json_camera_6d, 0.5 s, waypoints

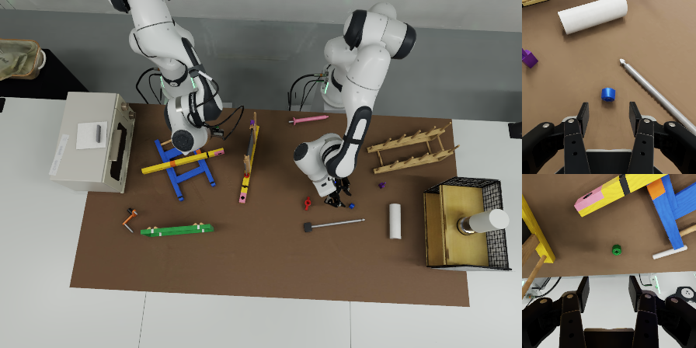R -198 -178 1410, 13 -21 97, -98 -17 10, 51. L 343 104 1424, 61 54 58, -52 83 -23, 51. Camera 1449, 0 -27 -96
{"right": {"position": [-0.198, -0.178, 1.410], "rotation": [-0.145, 0.964, 0.224, -0.980, -0.171, 0.100], "gripper": 0.051}, "left": {"position": [0.343, 0.104, 1.424], "rotation": [0.603, 0.158, -0.782, -0.516, 0.825, -0.230], "gripper": 0.051}}

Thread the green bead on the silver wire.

{"right": {"position": [-0.198, -0.203, 1.499], "rotation": [0.022, 1.000, -0.011, -1.000, 0.022, -0.005], "gripper": 0.051}, "left": {"position": [0.343, 0.104, 1.424], "rotation": [0.603, 0.159, -0.782, -0.515, 0.826, -0.230], "gripper": 0.051}}
